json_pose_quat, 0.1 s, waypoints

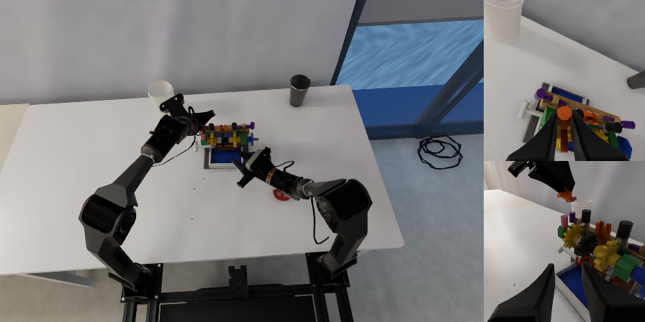R 347 -30 162, 63 75 -19, 77 -64 3, 29. L 450 98 234, 65 -15 -75, 21 -91 36, 14. Camera -124 -39 979, 49 0 -87, -5 -100 -3
{"right": {"position": [0.347, -0.030, 0.162], "rotation": [0.260, -0.692, -0.338, -0.583], "gripper": 0.029}, "left": {"position": [0.450, 0.098, 0.234], "rotation": [0.140, 0.920, 0.162, 0.328], "gripper": 0.014}}

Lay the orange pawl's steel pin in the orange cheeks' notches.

{"right": {"position": [0.348, -0.031, 0.162], "rotation": [0.260, -0.694, -0.335, -0.582], "gripper": 0.030}, "left": {"position": [0.462, 0.054, 0.239], "rotation": [0.159, 0.909, 0.096, 0.374], "gripper": 0.000}}
